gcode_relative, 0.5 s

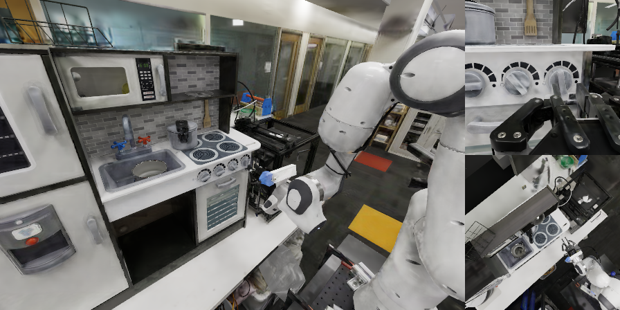R 562 -20 463, 98 -16 7, -16 -99 0, 28. Camera 88 518 910, 66 -58 -48, -64 -77 5

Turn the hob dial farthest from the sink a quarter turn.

G91 G1 X16.7 Y-1.1 Z0.5 A-7.6 B1.2 C-0.6 S28.0
